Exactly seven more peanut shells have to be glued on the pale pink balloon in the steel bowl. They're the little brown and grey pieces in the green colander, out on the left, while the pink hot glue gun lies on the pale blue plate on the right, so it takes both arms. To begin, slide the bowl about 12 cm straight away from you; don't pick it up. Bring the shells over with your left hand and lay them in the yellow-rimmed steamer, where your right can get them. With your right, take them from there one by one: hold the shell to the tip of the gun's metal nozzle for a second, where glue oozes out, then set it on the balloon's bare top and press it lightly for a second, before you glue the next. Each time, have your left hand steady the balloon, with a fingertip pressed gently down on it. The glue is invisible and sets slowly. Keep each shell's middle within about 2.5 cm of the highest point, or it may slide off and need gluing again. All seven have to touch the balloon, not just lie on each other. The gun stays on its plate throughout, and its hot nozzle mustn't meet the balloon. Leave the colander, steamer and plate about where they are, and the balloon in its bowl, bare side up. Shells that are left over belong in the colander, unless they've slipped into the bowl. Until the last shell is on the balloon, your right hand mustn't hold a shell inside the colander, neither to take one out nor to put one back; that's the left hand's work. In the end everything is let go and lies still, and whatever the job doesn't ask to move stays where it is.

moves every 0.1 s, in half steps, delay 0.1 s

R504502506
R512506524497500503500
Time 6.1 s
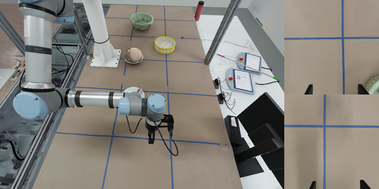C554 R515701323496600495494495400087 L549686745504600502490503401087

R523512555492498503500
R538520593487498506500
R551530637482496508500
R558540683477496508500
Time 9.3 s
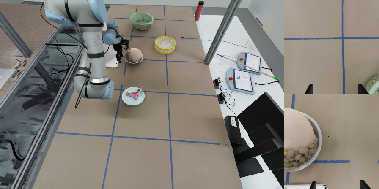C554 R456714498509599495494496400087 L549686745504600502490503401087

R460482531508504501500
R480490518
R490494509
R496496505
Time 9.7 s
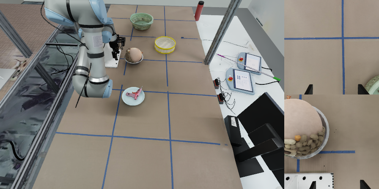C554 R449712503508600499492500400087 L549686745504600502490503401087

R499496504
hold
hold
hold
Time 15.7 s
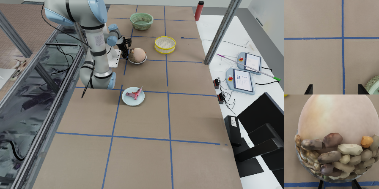C554 R470735528530595498492500400060 L549686745504600502490503401087

R553498497499500491500
R553500497
R553500497
R555500498
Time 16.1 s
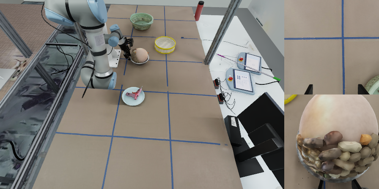C554 R476735528534594497492500400060 L549686745504600502490503401087

R555498498
R552498499
R552498499
R550498499
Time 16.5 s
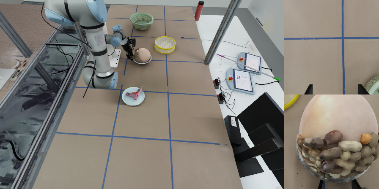C554 R482735527534594497492500400060 L549686745504600502490503401087

R552500499
R553500497
R553500497
R546498499
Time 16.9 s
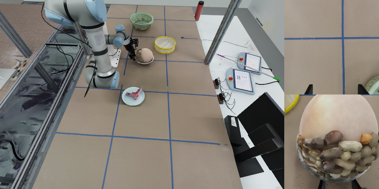C554 R488735527534594497492500400060 L549686745504600502490503401087

R519470501
R494442504
R482402508501510507500
R480370513503520514500
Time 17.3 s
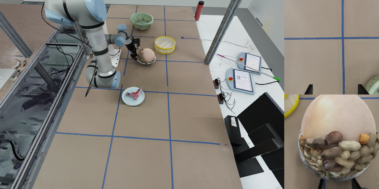C554 R490732527534594497492499400060 L549686745504600502490503401087

R489354522506532522500
R503346525506540528500
R517362528509546532488
R524380531511550532488
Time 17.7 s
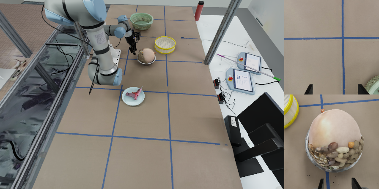C554 R489717529526596495481500402060 L549686745504600502490503401087

R532396534513552533477
R536408538513554531477
R538418539513552531478
R540422540514552529480
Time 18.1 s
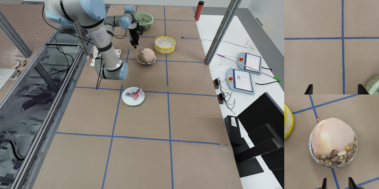C554 R492704533512599496461501408043 L549686745504600502490503401087

R531442530511538522489
R522460520507526516491
R514476512505516509500
R509488506502508505500
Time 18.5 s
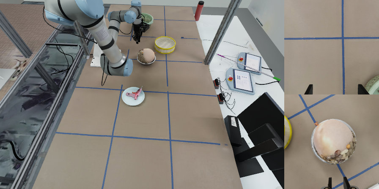C554 R495696536501600499446500416027 L549686745504600502490503401087

R507492505
R506496502
R504496501
hold
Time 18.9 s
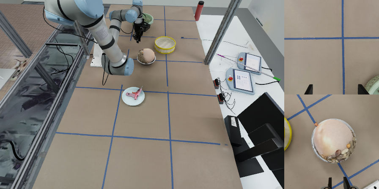C554 R496695537500600500443500418027 L549686745504600502490503401087

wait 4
L492510493502502501500
L469536470504508501500
L435570437507518503500
L389600400509530506500
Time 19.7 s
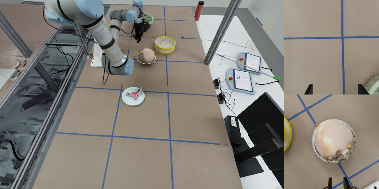C554 R497695537500600500443500418027 L547689743504600503488503401087

L344618367510540506500
L301616341509550506500
L337586370505540504500
L315564359501544503500
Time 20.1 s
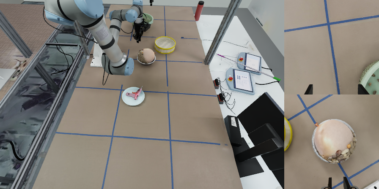C554 R496695537500600500444500417027 L531702730502600506474507404087

L304538355497544503500
L289514344492546503500
L332502377492536503500
L342484383490532504500
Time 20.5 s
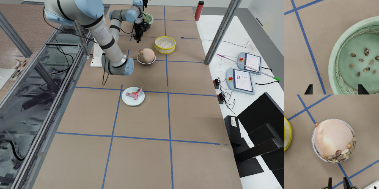C554 R496695537500600500444500417027 L509708713502600506457506410087

L363472400490528504500
L391472418490522504500
L424476444492516503500
L454484464495510502500
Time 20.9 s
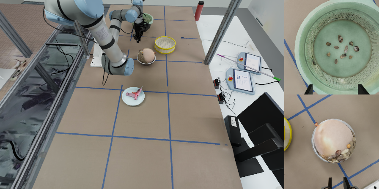C554 R496695537500600500444500417027 L492706700500600502446502416087

L475490481
L488496491
L495498496
hold
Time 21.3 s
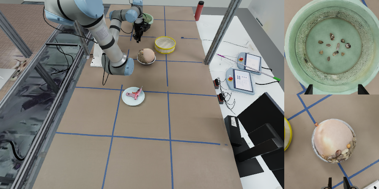C554 R496695537500600500444500417027 L487704697500600500444500417087

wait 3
L509526504500506500500
L529586509500520500500
L546644514500532500500
L549660511500536500500
